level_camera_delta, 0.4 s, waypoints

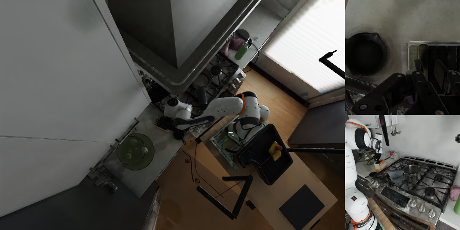R -41 1367 158, -13 94 -32, -92 1 40, 22. Camera 1503, 0 98 18, 100 0 0

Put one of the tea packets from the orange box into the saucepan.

R502530501500501501499
